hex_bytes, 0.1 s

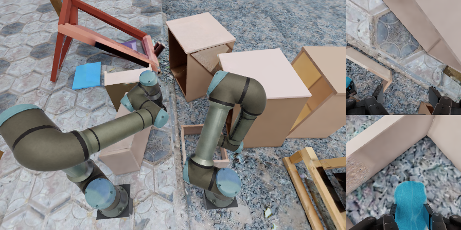R 219 1241 544, -10 98 -15, -82 0 57, 43. L -91 865 637, 8 98 20, -60 -11 79, 73. Camera 1308, -1 83 56, 100 1 0

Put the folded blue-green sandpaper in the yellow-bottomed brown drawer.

7E780489E8008008007F97387BF8BA83082A89C3C6
